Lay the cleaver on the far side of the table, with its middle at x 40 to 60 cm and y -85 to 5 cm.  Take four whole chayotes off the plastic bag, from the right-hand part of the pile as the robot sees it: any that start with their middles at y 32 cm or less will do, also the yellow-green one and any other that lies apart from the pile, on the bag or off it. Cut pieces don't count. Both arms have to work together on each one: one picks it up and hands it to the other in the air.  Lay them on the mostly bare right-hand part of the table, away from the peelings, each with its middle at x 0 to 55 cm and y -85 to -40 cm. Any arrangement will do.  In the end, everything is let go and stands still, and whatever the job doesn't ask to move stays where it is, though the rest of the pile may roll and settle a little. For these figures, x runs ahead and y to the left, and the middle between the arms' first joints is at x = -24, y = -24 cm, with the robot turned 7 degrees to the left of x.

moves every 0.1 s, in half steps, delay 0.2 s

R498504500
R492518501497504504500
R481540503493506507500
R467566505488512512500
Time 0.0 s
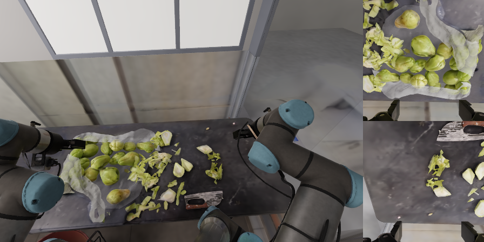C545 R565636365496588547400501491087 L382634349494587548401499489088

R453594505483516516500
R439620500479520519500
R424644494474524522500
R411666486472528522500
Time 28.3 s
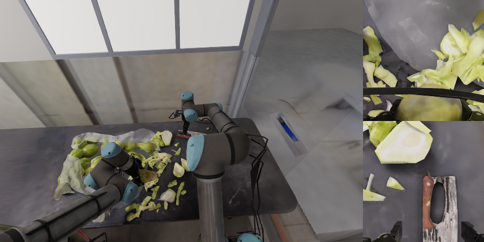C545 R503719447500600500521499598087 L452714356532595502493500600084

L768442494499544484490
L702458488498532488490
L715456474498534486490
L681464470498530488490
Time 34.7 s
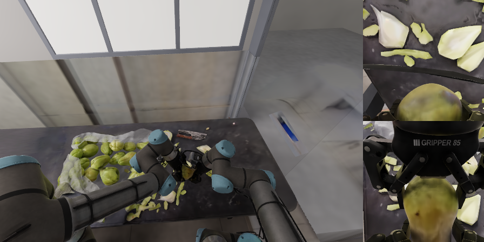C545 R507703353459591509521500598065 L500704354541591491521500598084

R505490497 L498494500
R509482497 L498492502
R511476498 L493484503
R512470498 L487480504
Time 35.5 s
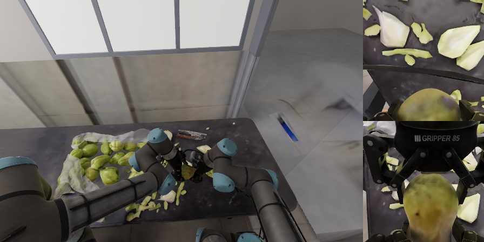C545 R509699352459591508521501598065 L499700354541591491521501598088

R514466498 L479464505
R514466498 L479464505
R514466500 L481466505
R514466500 L481466505
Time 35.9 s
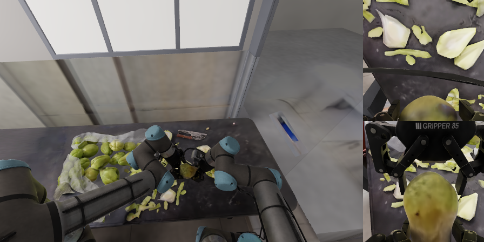C545 R510696352459591508521501598065 L498696354541591491521500598088

R512470500 L483472503
R510476500 L485478504
R508482501 L489486502
R504488501 L492492501
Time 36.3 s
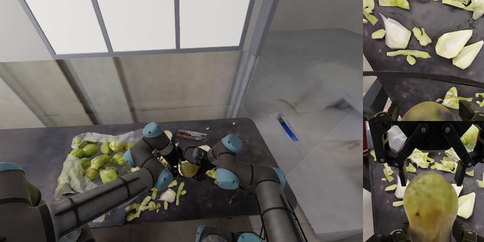C545 R512692351459591508521501598065 L496692355541591491521500598088

R504492501 L494496501
R502494502 L496498501
R502496502
R500496502
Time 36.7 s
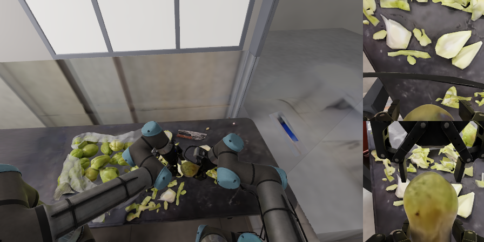C545 R512691351459591508521501598065 L495691355541591491521501598088

hold
hold
hold
hold
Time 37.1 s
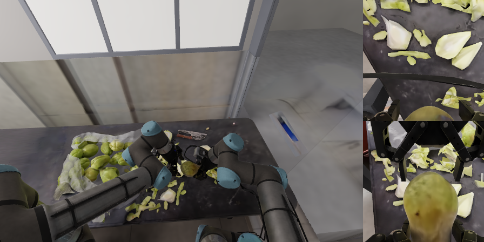C545 R512691352459591508521501598065 L495691355541591491521500598088

hold
R508504503
R530516515
R568532531498500500490
R612552546496502501490
R657574556493502503490
R698592554491504507490
R732606541492504511490
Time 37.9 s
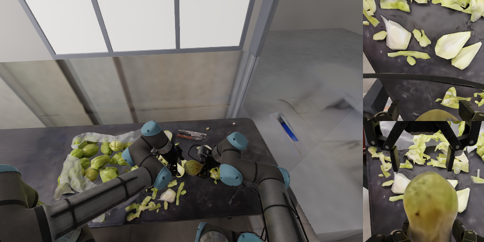C545 R521694356459591508521501598065 L495691355541591491521500598088

R688586526494504509490
R703590508496504514490
R711596487499504518490
R728604466502504523490
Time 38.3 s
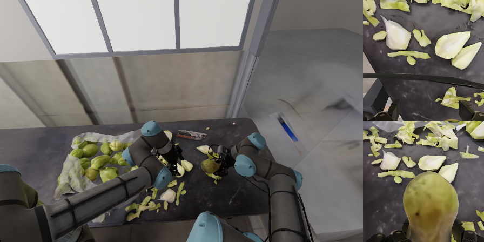C545 R546705362456589506523505597065 L495691355541591491521500598088

R682584464503504519490
R679584448507504521490
R669582434511506522490
R663580421515506523490
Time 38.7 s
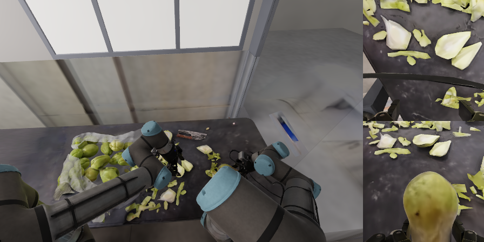C545 R570716359449586507524506597065 L495691355541591491521500598088

R649576417517508523490
R622564420517508519490
R589550437514506514490
R556532456509504509490
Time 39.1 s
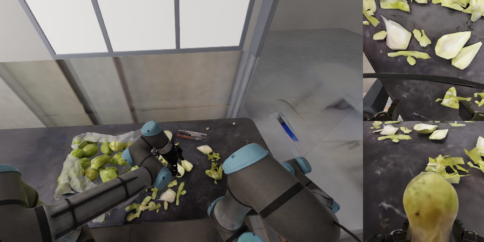C545 R591726349441579514526502596065 L495691355541591491521500598088

R529520472505502507490
R513512484
R506506491
R501504494
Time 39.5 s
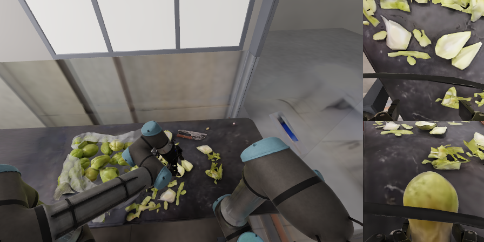C545 R596729345439577518528500596065 L495691355541591491521500598088

R501502496
hold
hold
hold
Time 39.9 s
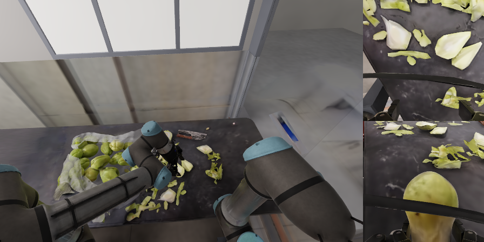C545 R596730345438577518528500596065 L495691355541591491521500598088

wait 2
L488508522504500503500
L459532580512500514500
L405568661521500532500
L338602741528502551500
L353590711523502546500
L384568658517502535500
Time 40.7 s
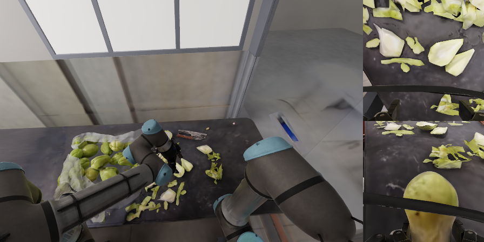C545 R596730344438577518528500596065 L486698371531595498521496598088

L338584679513504545500
L280604708511506556500
L305590677510506550500
L347568632506506537500
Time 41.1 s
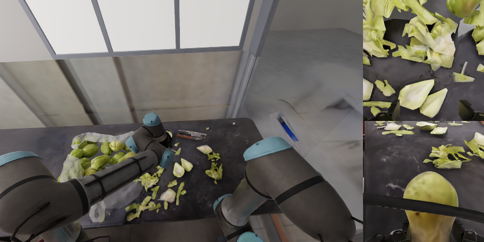C545 R596730345438577518528500596065 L471707390516599503523493597088

L321572631504508541500
L303576628499508544500
L335562605498508536500
L353554586497506532500
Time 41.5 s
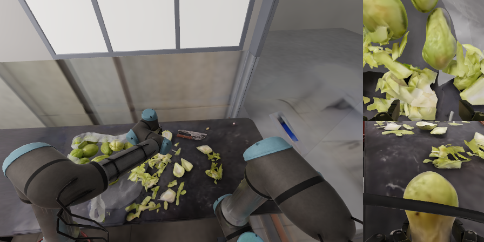C545 R596730345438577518528500596065 L445718410494600506528496596088

L404534554497504520500
L440520533498502512500
L467512517499502506500
L482506509
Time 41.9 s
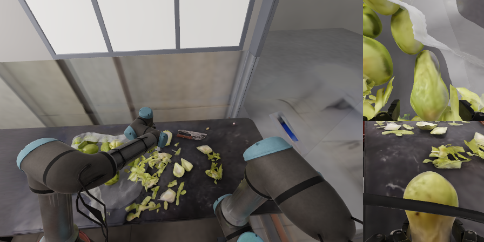C545 R596730345438577518528500596065 L432723418485599505530500595088

L491502505
L495500503
hold
hold
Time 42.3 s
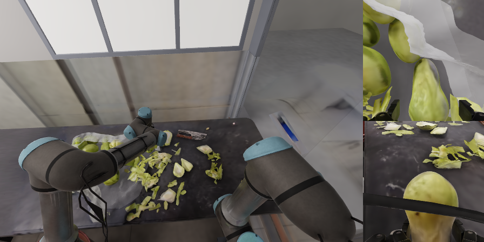C545 R596730345438577518528500596065 L430723419484599505530500595088

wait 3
R500504500 L500502500503500496500
R500506500 L498504500507500493500
R500516500 L494506497513502482500
R500522500 L490508496521502473500
R500528500 L488508496526504466500
